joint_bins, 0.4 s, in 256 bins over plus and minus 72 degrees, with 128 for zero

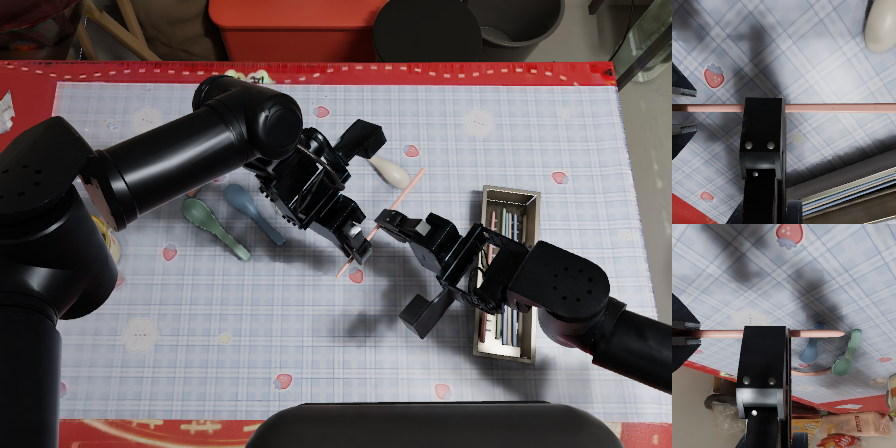R joints -26 -48 74 -101 48 5 5, 407 -47 102, 54 68 -50, 31 39 87, 5. L joints -65 18 -88 -65 105 71 4, 356 4 108, -31 -39 -87, -53 -68 50, 22. Camera 156 33 908, 29 0 -96, 1 -100 0

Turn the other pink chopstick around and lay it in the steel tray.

130 125 126 124 122 131 128 0 124 132 130 126 136 132 135 52
